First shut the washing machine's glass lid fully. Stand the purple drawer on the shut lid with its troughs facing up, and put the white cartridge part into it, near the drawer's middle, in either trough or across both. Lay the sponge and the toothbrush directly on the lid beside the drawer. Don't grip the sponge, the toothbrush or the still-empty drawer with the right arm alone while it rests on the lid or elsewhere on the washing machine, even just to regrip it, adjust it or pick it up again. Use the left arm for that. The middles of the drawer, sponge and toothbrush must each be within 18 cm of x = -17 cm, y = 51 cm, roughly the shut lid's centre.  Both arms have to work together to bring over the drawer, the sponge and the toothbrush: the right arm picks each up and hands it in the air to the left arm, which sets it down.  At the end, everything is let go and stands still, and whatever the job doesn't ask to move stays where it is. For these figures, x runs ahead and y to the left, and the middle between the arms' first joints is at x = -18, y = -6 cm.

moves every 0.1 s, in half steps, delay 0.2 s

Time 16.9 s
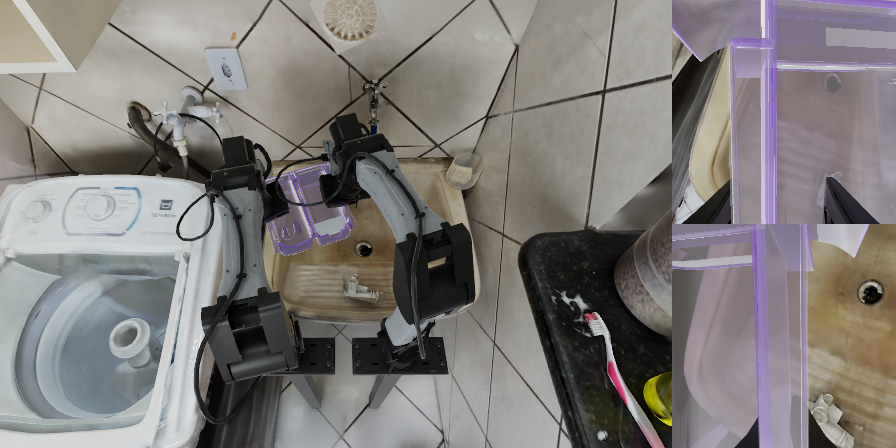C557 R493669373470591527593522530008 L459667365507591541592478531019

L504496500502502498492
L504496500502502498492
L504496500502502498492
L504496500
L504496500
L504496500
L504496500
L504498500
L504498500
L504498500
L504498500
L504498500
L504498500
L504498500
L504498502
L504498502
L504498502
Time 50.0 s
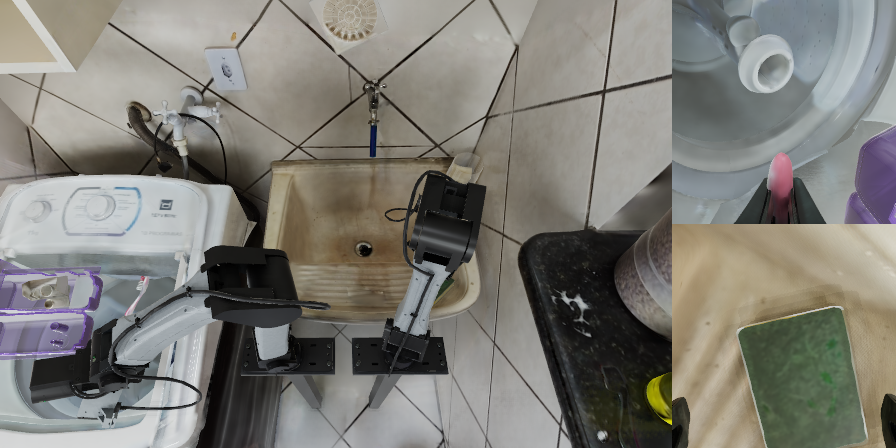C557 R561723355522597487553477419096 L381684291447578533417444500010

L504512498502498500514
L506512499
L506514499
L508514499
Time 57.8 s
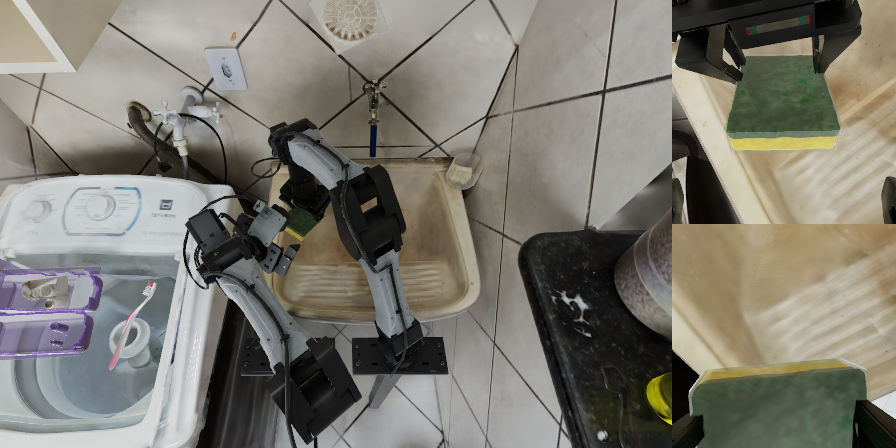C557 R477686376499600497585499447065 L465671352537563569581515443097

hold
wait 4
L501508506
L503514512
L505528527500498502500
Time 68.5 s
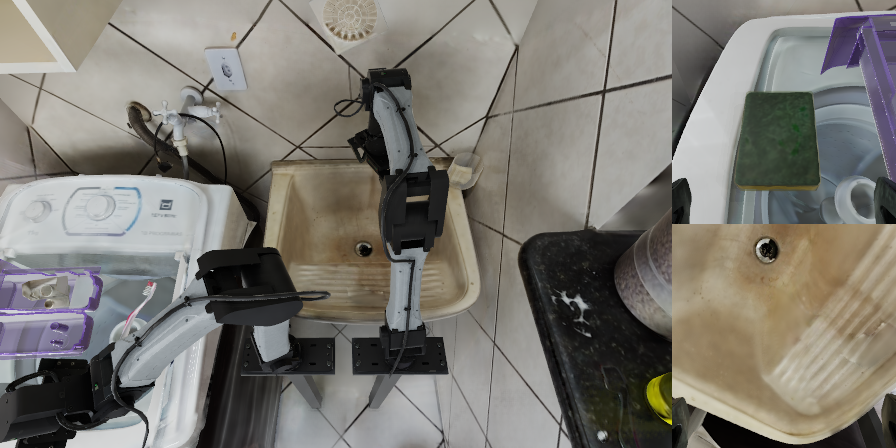C557 R519665390496600505552507415097 L363665268414551506498486599090

hold
hold
hold
hold
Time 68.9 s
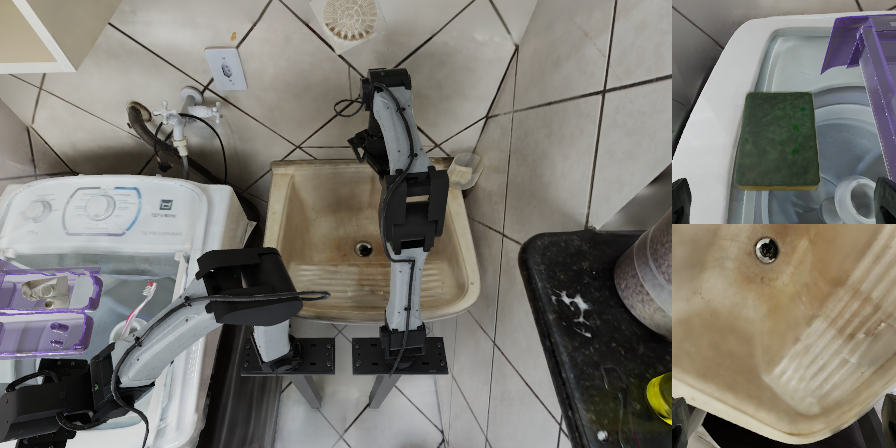C557 R519665390496600505552507415097 L363665268414551506498486599090

hold
hold
hold
hold
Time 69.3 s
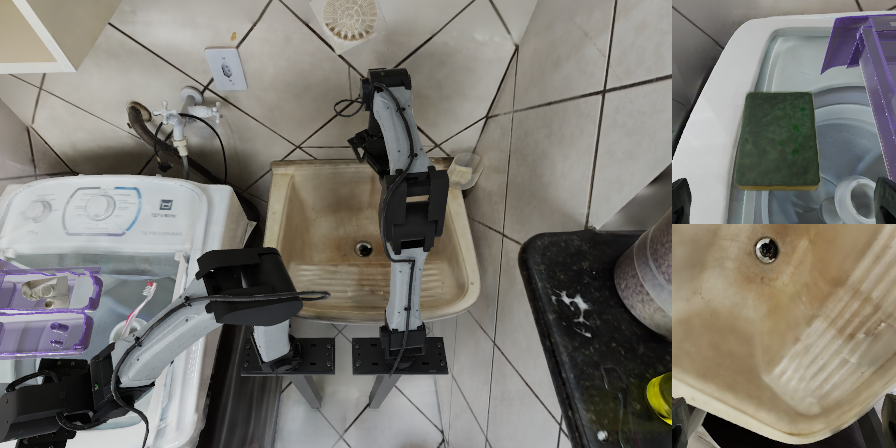C557 R519665390496600505552507415097 L363665268414551506498486599090

done
